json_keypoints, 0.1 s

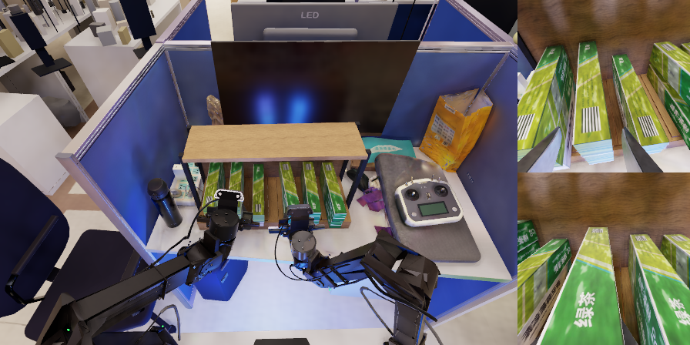R 381 -56 140, 99 6 -9, 6 -100 -4, 33. L 354 127 208, 93 -8 -35, -12 -99 -10, 53. Camera -84 36 849, 66 1 -75, -1 -100 -3
{"right": {"points": [262.0, -63.3, 150.8, 379.7, -29.4, 141.1, 382.8, -82.5, 138.8]}, "left": {"points": [242.3, 136.9, 250.6, 349.8, 91.2, 204.8, 358.7, 163.7, 212.2]}}

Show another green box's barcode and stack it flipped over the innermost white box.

{"right": {"points": [251.4, -77.8, 157.1, 365.9, -37.1, 147.8, 372.4, -78.7, 142.4]}, "left": {"points": [236.9, 144.2, 248.6, 339.1, 90.0, 199.6, 357.5, 159.8, 217.3]}}
